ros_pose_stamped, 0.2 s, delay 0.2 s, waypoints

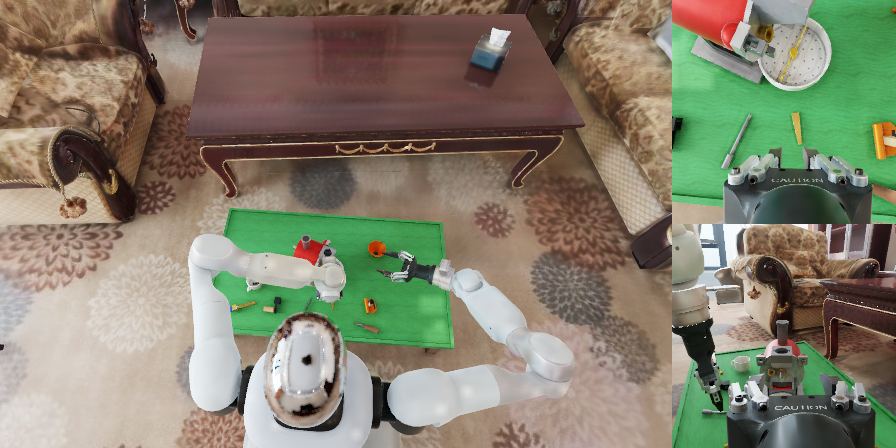R 475 -179 461, 30 92 -27, 95 -31 0, 68. L 374 -6 309, 13 0 -99, 10 -99 1, 26. Camera -85 -34 1651, 51 2 -86, 8 -100 2
right_pose: {position: {x: 0.4747, y: -0.1791, z: 0.4612}, orientation: {x: -0.646, y: -0.466, z: -0.490, w: 0.355}}
right_gripper: {position: 0.0684}
left_pose: {position: {x: 0.3742, y: -0.0058, z: 0.3094}, orientation: {x: 0.997, y: 0.051, z: 0.065, w: 0.004}}
left_gripper: {position: 0.0264}

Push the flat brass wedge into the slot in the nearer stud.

right_pose: {position: {x: 0.4746, y: -0.2032, z: 0.4752}, orientation: {x: -0.644, y: -0.465, z: -0.495, w: 0.353}}
right_gripper: {position: 0.0698}
left_pose: {position: {x: 0.3925, y: -0.0084, z: 0.2914}, orientation: {x: 0.994, y: 0.102, z: 0.029, w: 0.002}}
left_gripper: {position: 0.0257}
